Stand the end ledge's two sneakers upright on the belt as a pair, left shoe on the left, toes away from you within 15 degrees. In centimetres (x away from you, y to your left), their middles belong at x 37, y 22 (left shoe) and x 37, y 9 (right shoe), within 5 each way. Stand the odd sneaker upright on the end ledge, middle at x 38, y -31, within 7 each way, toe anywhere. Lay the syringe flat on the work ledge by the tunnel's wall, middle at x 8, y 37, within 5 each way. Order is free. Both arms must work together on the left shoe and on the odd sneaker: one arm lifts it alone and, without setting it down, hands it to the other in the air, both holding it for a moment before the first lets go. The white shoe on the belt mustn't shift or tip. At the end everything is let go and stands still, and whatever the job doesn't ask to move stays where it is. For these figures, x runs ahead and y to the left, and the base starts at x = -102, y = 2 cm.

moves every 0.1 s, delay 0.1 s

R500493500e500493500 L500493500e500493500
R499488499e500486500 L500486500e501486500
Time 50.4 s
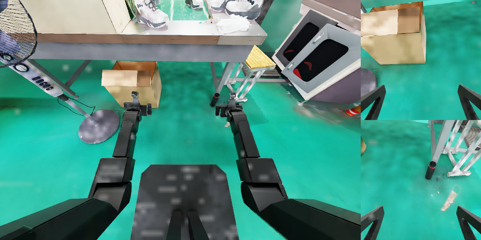C561 R571631352506554584599487501099e579607235 L438629353491551586599513503099e433607234

R498482499e500479500 L500479500e501480500
R499475499e500474500 L500474500e500474500
R500470500e500469500 L499469501e500469501
R500466500e500465500 L499465501e500465501
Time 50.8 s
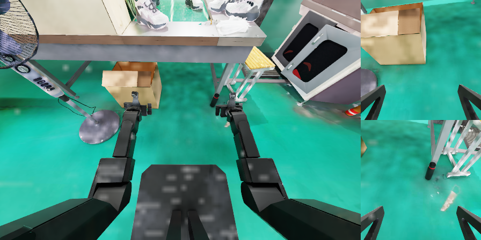C561 R571631352506555584599487501099e579608235 L438629353491551585599513503099e433607234

R500462500e500461500 L500461501e501462500
R500459501e500457500 L500458501e501458500
R501458501e500453500 L499458501e501454500
R501459500e499450499 L499458502e501450500
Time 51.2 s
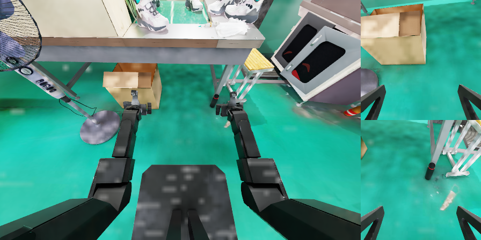C561 R571629351506556583599488501099e580607235 L438626352491552585599512503099e433607234

R501458501e498446499 L498458502e502446500
R501458501e497442499 L499457502e503442500
R501458501e497438499 L499456503e504439500
R501457502e495435499 L499456503e505435499
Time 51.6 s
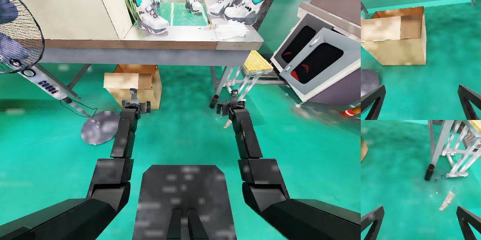C561 R571625351506556583599488501099e581607235 L438623352491552585599512503099e432607235

R501464503e494438499 L499463503e507438499
R500470503e493442499 L499470503e508442498
R501468503e493438499 L498469502e509438498
R501472502e493441499 L498472502e509441498
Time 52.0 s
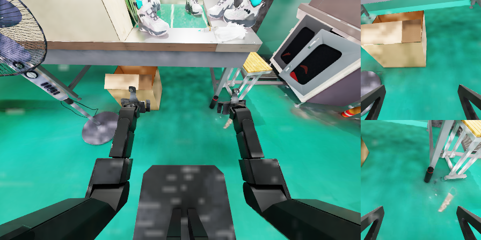C561 R571623351506555583599488501099e581607235 L438620352491551585599512503099e431607235

R501467502e492437499 L498468502e509437498
R501471502e492440499 L499472502e509440498
R501466503e492436499 L499467502e509436498
R501469502e493439499 L498471502e509439498
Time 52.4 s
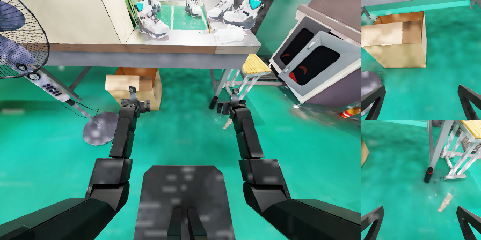C561 R571623351506555583599488501099e581607235 L438620352491552585599512503099e431607235

R501472503e492442499 L498473502e509442498
R501468503e493438499 L498469502e509438498
R502472502e493441499 L499472502e509441498
R501467502e493437499 L499468502e509437498
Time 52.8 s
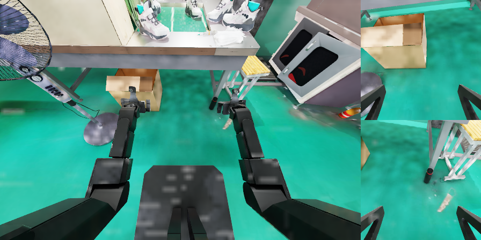C561 R571623351506555583599488501099e581607235 L438620352491551585599512503099e431607235

R501471502e493440499 L498472502e509440498
R501466503e492436499 L498467502e509436498
R501470502e492439499 L498471502e509439498
R501472503e492442499 L499474502e509442498
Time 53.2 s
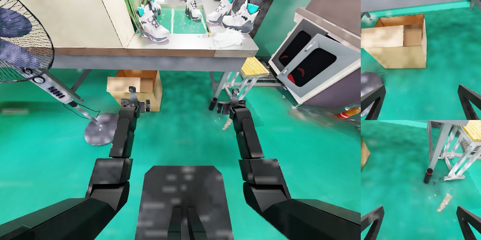C561 R571623351506556583599488501099e581607235 L438620352491552585599512503099e431607235

R501468503e492438499 L498470502e509438498
R501472502e492441499 L498472501e509441498
R501467502e492437499 L498468502e509437498
R501471502e492440499 L498472502e509440498
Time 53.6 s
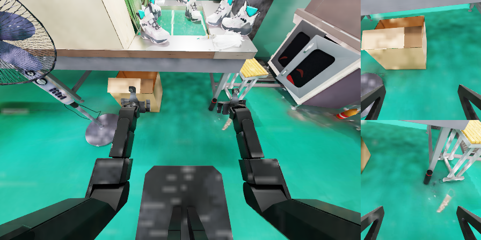C561 R571623351506555583599488501099e581607235 L438620352491551585599512503099e431607235

R501466503e492436499 L498468502e509436498
R501470502e492439499 L498471502e509439498
R501472503e492442499 L498474502e509442498
R501468503e492438499 L498470502e509438498
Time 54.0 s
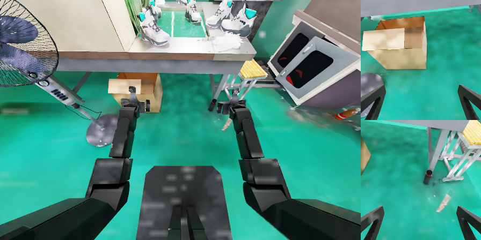C561 R571623351506555583599488501099e581607235 L438620352491551585599512503099e431607235

R501472502e492441499 L499472502e509441498
R502467502e492437499 L499468502e509437498
R502471502e492440499 L498472502e509440498
R502466503e492436499 L498467502e509436498
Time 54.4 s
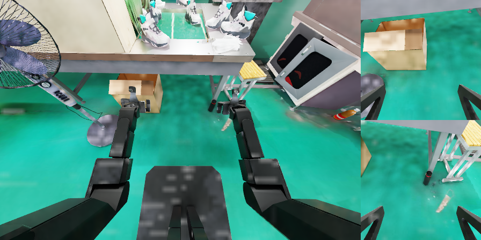C561 R571623351506555583599488501099e581607235 L438620352491551585599512503099e431607235

R501470502e492439499 L498471502e509439498
R501472503e492442499 L498474502e509442498
R501468503e492438499 L498470502e509438498
R502472502e492441499 L499472501e509441498
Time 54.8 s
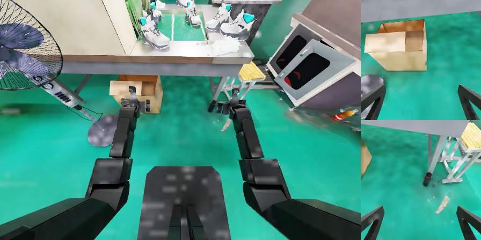C561 R571623351506555583599488501099e581607235 L438620352491551586599512503099e431607235

R501467502e492437499 L499468502e509437498
R502471502e492440499 L498472502e509440498
R501466503e492436499 L498468502e509436498
R502470502e492439499 L498471502e509439498
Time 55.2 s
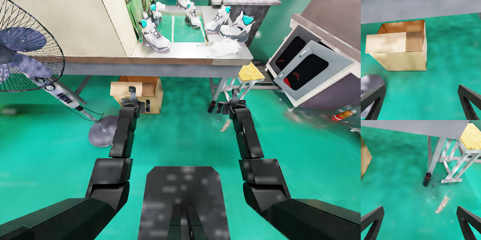C561 R571623351506555583599488501099e581607235 L438620352491552585599512503099e431607235

R501472503e492442499 L498474502e509442498
R502468503e492438499 L498470502e509438498
R501472502e492441499 L498472501e509441498
R501467502e492437499 L498468502e509437498
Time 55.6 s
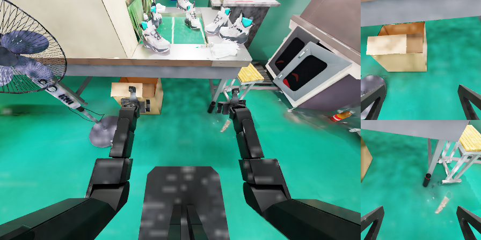C561 R571623351506555583599488501099e581607235 L438620352491551585599512503099e431607235

R502471502e492440499 L498472502e509440498
R501466503e492436499 L499468502e509436498
R502470502e492439499 L499471502e509439498
R501472503e492442499 L499474502e509442498
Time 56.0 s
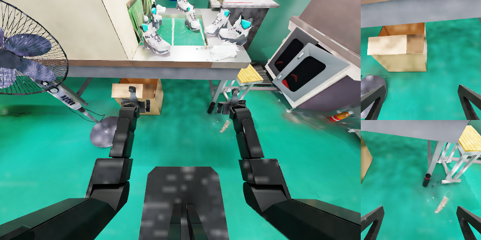C561 R571623351506556583599488501099e581607235 L438620352491552585599512503099e431607235

R501468503e492438499 L498470502e509438498
R501472502e492441499 L498472502e509441498
R501467502e492437499 L498468502e509437498
R502471502e492440499 L498472502e509440498
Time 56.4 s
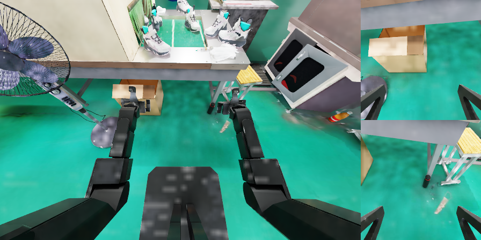C561 R571623351506555583599488501099e581607235 L438620352491551585599512503099e431607235

R501466503e492436499 L498467502e509436498
R502470502e492439499 L498471502e509439498
R501472503e492442499 L498474502e509442498
R501468503e492438499 L498470502e509438498
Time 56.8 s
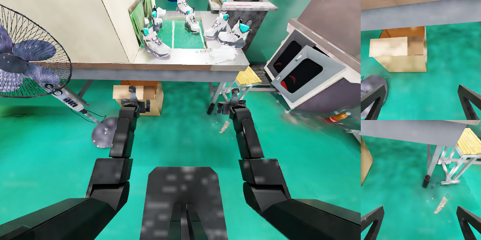C561 R571623351506555583599488501099e581607235 L438620352491551585599512503099e431607235

R501472502e492441499 L499473501e509441498
R501468502e492437499 L499468502e509437498
R502471502e492440499 L498472501e509440498
R501467502e492436499 L498467502e509436498
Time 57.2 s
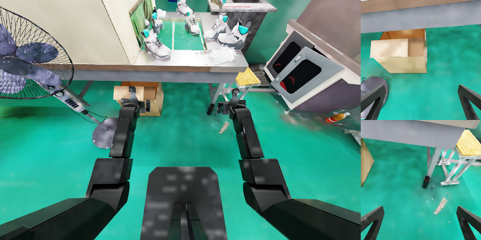C561 R571623351506555583599488501099e581607235 L438620352491551585599512503099e431607235

R502470502e492439499 L498471502e509439498
R501472503e492442499 L498474502e509442498
R502468503e492438499 L498470502e509438498
R501472502e492441499 L498472501e509441498
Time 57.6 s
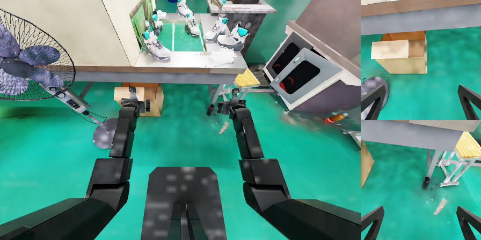C561 R571623351506555583599488501099e581607235 L438620352491551586599512503099e431607235

R501467502e492437499 L499468502e509437498
R502471502e492440499 L498472502e509440498
R501467503e492436499 L498468502e509436498
R502470502e492439499 L498471502e509439498
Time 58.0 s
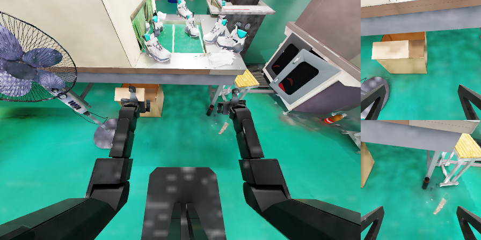C561 R571623351506555583599488501099e581607235 L438620352491552585599512503099e431607235

R501472503e492442499 L498474502e509442498
R502468503e492438499 L498470502e509438498
R502472502e492441499 L498473501e509441498
R501467502e492437499 L499468502e509437498
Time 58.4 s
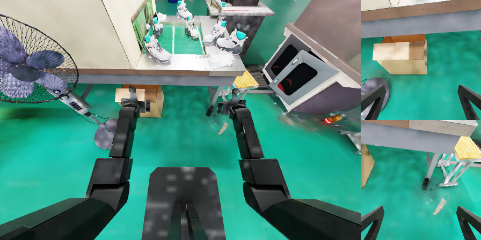C561 R571623351506555583599488501099e581607235 L438620352491551585599512503099e431607235

R501471502e492440499 L498472502e509440498
R501466503e492436499 L498467502e509436498
R502470502e492439499 L498471502e509439498
R501472503e492442499 L498474502e509442498
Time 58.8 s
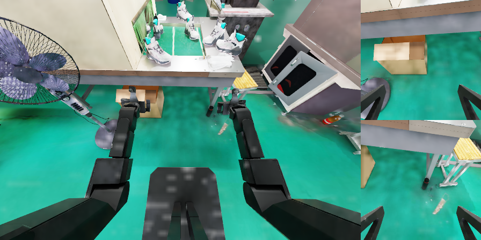C561 R571623351506556583599488501099e581607235 L438620352491552585599512503099e431607235

R502468503e492438499 L498470502e509438498
R501472502e492441499 L499472501e509441498
R502467502e492437499 L498469502e509437498
R502471502e492440499 L498472502e509440498
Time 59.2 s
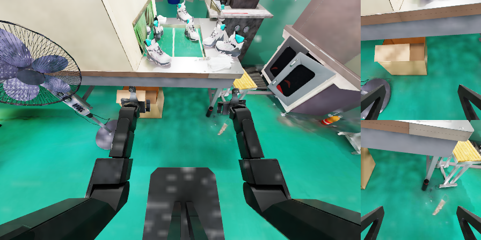C561 R571623351506555583599488501099e581607235 L438620352491551585599512503099e431607235

R502466503e492436499 L498468502e509436498
R502470502e492439499 L498471502e509439498
R501472503e492442499 L498474502e509442498
R502468503e492438499 L498470502e509438498
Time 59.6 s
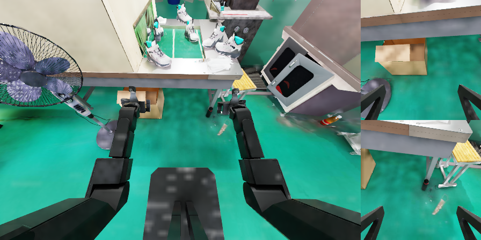C561 R571623351506555583599488501099e581607235 L438620352491551585599512503099e431607235

R502472502e492441499 L499473501e509441498
R502471502e492440499 L498472502e509440498
R501474502e492443499 L498475501e509443498
R501477502e492446499 L498478502e509446498
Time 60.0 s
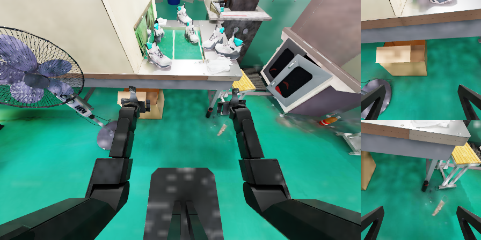C561 R571623351506555584599488501099e581607235 L438620352491551586599512503099e431607235

R501480502e492449499 L499481501e509449498
R501484501e492452499 L499484500e508452498
R501484500e493455499 L498483500e508455498
R501484500e494457499 L498484500e507458498
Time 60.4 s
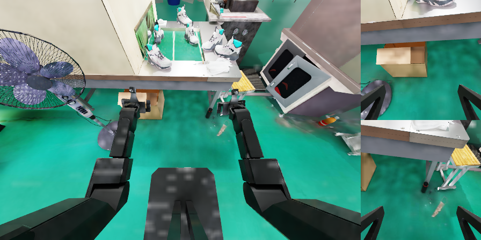C561 R571625351506554584599487502099e581607235 L438622353491550586599512503099e431607235

R501484500e494460499 L498484500e507461498
R500484500e494463499 L501484500e507464498
R499483500e494466499 L502483500e507467499
R498483500e494469499 L502483500e505469499
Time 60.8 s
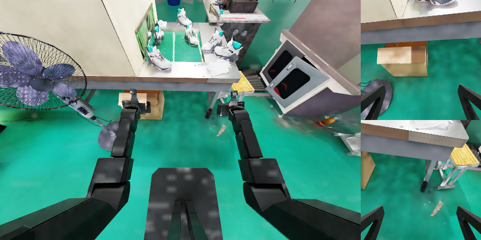C561 R572628351506555583599486501099e581607235 L438625353491551586599513503099e432607235

R498483500e495472499 L500483500e503472499
R500484499e497474499 L500483500e502474499
R500484499e498477499 L500483500e502477499
R499484499e499480499 L501483500e501480499
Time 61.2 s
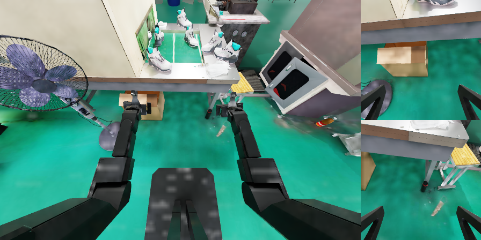C561 R572630352506555583599487501099e580607235 L438627353491551586599513503099e432607235

R499485500e499483500 L500485500e501483499
R499487500e499486500 L500487500e501486499
R499491500e499489500 L500491500e500489499
R499494500 L500493500
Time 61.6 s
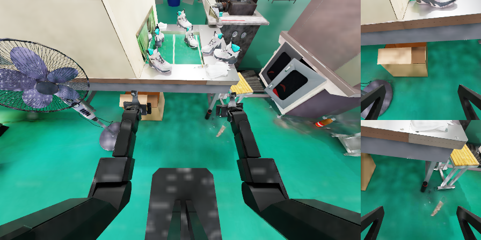C561 R572631352506555583599487501099e580608235 L438627353491551586599513503099e433608235

R499496500 L501496500
R499497500 L500498500
R499497501 L500498500
R499497501 L500498500
R499498500 L500498500
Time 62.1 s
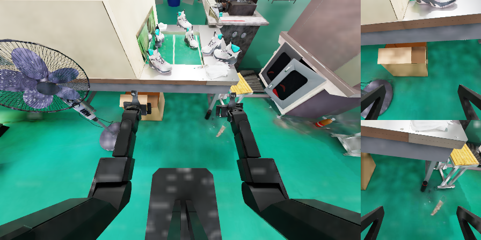C561 R572631351506555583599487501099e580607235 L438628353491551585599513503099e433607235

R499498500
R499498501
R500498500
hold
R500498500
R500498501
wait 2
R508495491495499499500 L510491499500504499500
R517491483490499499500 L520483498500507499500
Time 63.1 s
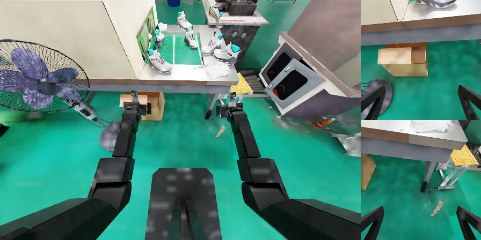C561 R571631351505557582599487502099e581607234 L438627353491551585599512503099e433607235

R535479471484498498500 L535468496501513499500
R553476459478498496500 L545458495501517498500
R561469456478498494500 L548450495502518498500
R557468455476498495500 L548447496503519498500
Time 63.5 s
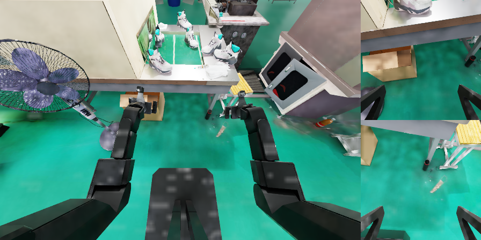C561 R582626338502578562599490510099e591603232 L454618350510553584598508484099e432607235

R555470455476498495500 L550445497503519498500
R556471456475499495500 L549443499503519499500
R557471456475499496500e611399498 L551444498503519498500
R562472452472496491500 L551446497503519498500
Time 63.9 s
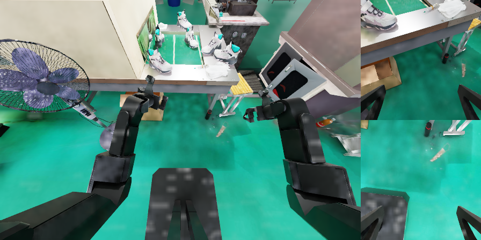C561 R600615321498595531599497515099e613588230 L474600347534553578590504457099e432606242

R563475445469497490500 L552447496502519497500
R559474449471498492500 L555447496502519497500
R554472458474500495500e529396512 L554449497502519497500
R557474460474502494500e515406514 L552452496501518497500
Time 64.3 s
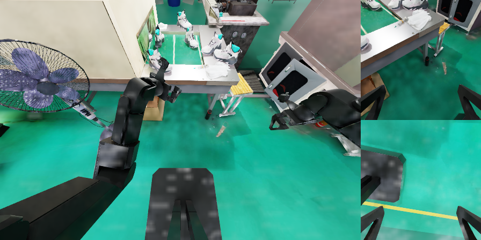C561 R618606300501600491598501522099e644544232 L494582344555552565576501435099e435602256

R551478470481503493500 L537464499501512498500
R538485477486503495500 L528474499501509498500
R523492486492503497500 L514489500500505499500e498491514
R515494495498503497500 L506497502e495493508
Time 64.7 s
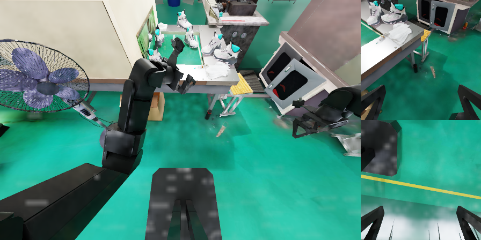C561 R631600290506594467597502522099e647521236 L508570342567549556564500423099e440599267

R510496497500502498500 L501500503
R509496498 L496501504
R509495499 L497500504
R509495499 L497499503
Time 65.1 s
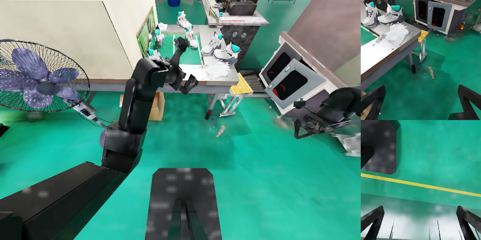C561 R632600289506594466598501522099e647519237 L509570342568549555563500422099e439598268

R507495500 L498498502
R504497500
R502498500
R502499500
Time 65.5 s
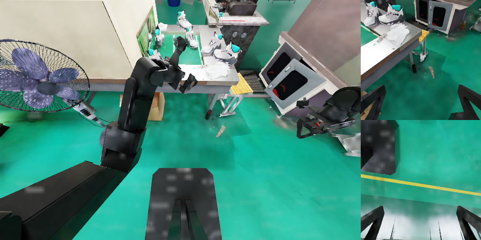C561 R633599289507594466598500521099e647518236 L509569342568549555563500422099e439597269

hold
hold
B505498502
B509496504
B514494506
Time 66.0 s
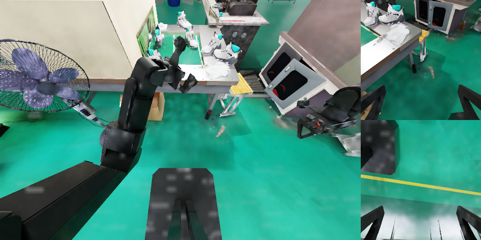C561 R634599289507594466598500520099e647518236 L508569342568549555563500422099e439597269

B517492506
B519491507
B519490507
B519490506
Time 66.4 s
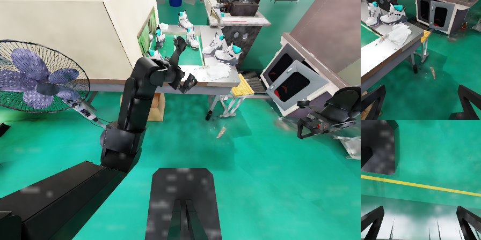C561 R634599289507594466598500520099e647518236 L508569342568549555563500422099e439597269

B518490507
B518490507
B518490507
B518490507
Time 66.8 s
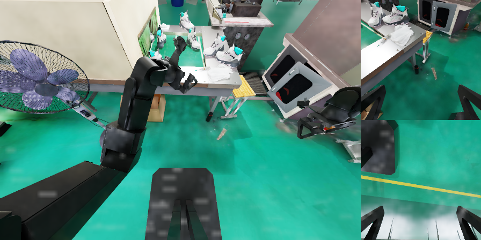C561 R634599289507594466598500520099e647518236 L508569342568549555563500422099e439597269

B518490506
B518490506
B519490507
B519490507
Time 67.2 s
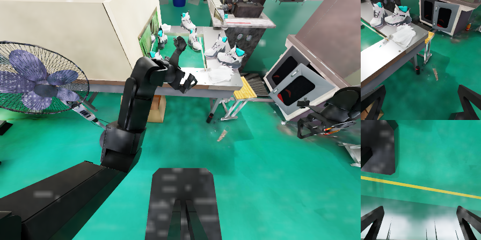C561 R634599289507594466598500520099e647518236 L508569342568549555563500422099e439597269

B519490507
B519490507
B518491507
B518491507
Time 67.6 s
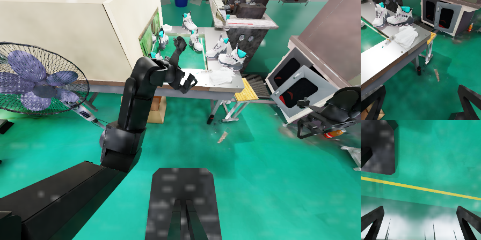C561 R634599289507594466598500520099e647518236 L508569342568549555563500422099e439597269

B518491506
B518490506
B518490506
B518490507
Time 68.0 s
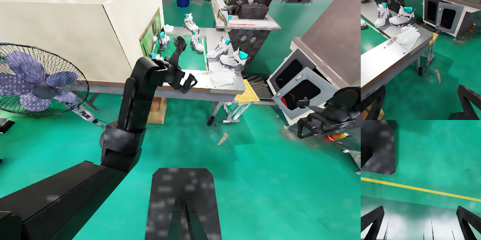C561 R634599289507594466598500520099e647518236 L508569342568549555563500422099e439597269

B518490507
B518490507
B518490507
B519490507
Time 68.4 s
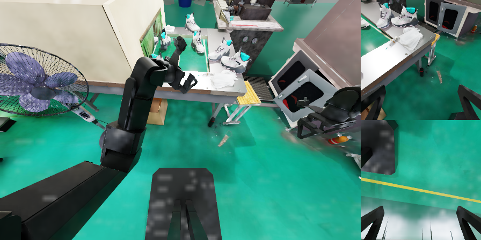C561 R634599289507594466598500520099e647518236 L508569342568549555563500422099e439597269

B519490507
B519490506
B518490506
B518490506
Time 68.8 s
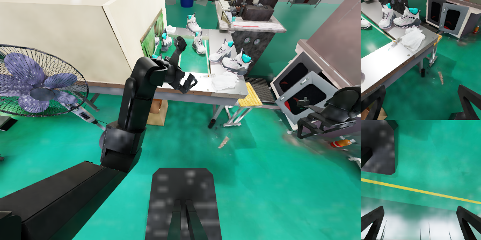C561 R634599289507594466598500520099e647518236 L508569342568549555563500422099e439597269

B518491507
B518491507
B518491507
B518490507
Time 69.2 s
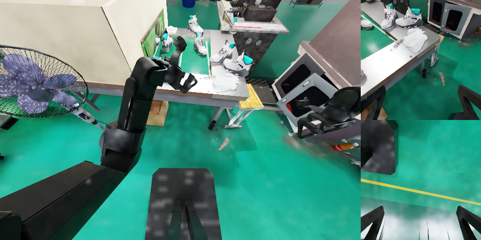C561 R634599289507594466598500520099e647518236 L508569342568549555563500422099e439597269

B518490507
B518490507
B519490507
B519490506
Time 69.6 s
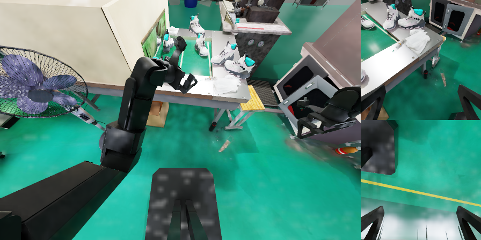C561 R634599289507594466598500520099e647518236 L508569342568549555563500422099e439597269

B519490506
B518490506
B518490507
B518490507
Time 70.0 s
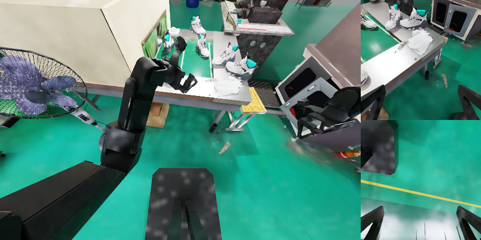C561 R634599289507594466598500520099e647518236 L508569342568549555563500422099e439597269

B518490507
B518490507
B518490506
B518490506
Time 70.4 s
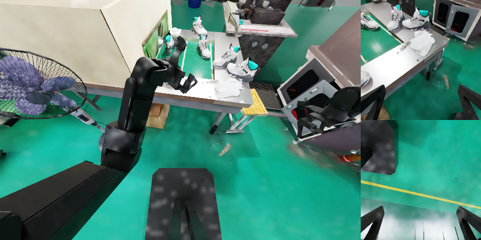C561 R634599289507594466598500520099e647518236 L508569342568549555563500422099e439597269

B518491507
B518491507
B518491507
B518490507
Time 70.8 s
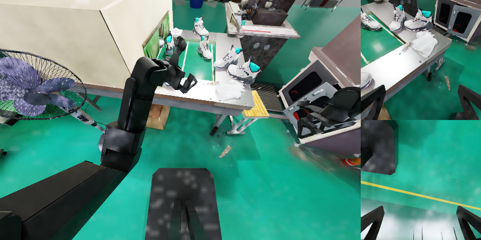C561 R634599289507594466598500520099e647518236 L508569342568549555563500422099e439597269

B518490507
B518490507
B518490507
B519490506
